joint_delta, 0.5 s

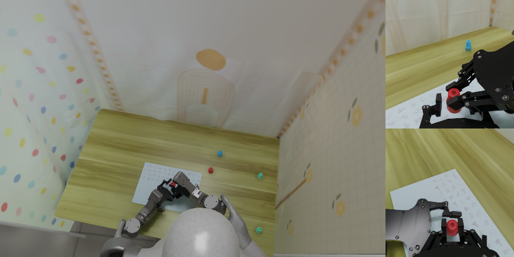R joints -4 12 -41 -112 -6 43 23, 322 125 90, 40 72 -57, 87 -49 -1, 18. L joints 39 13 2 -108 -4 -10 -26, 325 129 68, 82 -52 -25, -54 -84 0, 42. Camera 46 33 1300, 42 3 -91, 10 -99 2

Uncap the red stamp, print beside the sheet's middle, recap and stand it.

R485507513491501493489482 L547515476491481465489501
